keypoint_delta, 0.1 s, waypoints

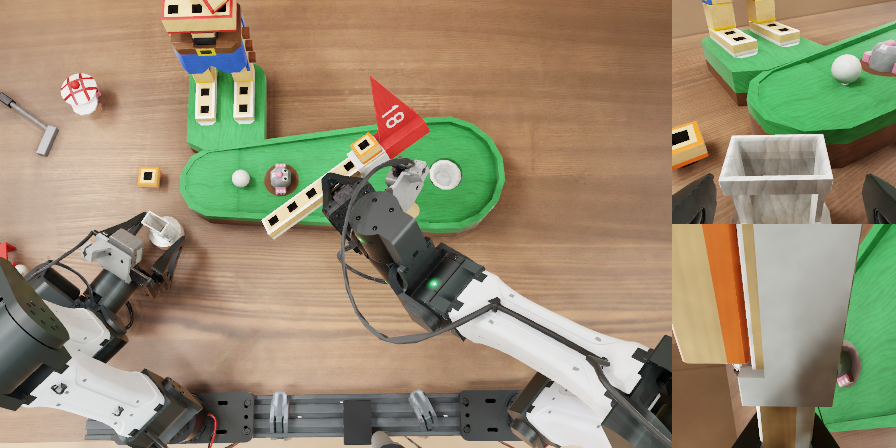R -11 739 276, -48 47 74, 42 86 -27, 16. L -280 857 243, 51 20 84, 86 2 -52, 72. Camera 907, -1 96 28, 100 1 0

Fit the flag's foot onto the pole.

R500501500505509496494488503 L501503499496501503503506497
